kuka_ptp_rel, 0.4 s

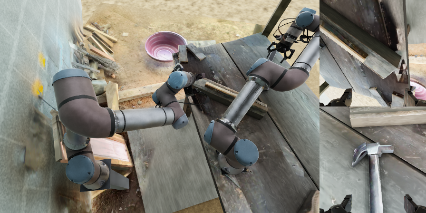R joints 45 -19 5 -48 -92 -3, 611 -827 118, -35 31 -88, 66 75 0, 88. L joints 19 -67 102 -165 -69 -61, 452 -224 207, 54 -45 -71, 16 88 -44, 87. Camera -152 18 1019, 47 -3 -88, -10 -100 -2

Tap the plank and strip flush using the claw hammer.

R: PTP_REL {A1 0.01, A2 0.09, A3 0.16, A4 -0.10, A5 0.01, A6 -0.01}
L: GRIP(87.6)
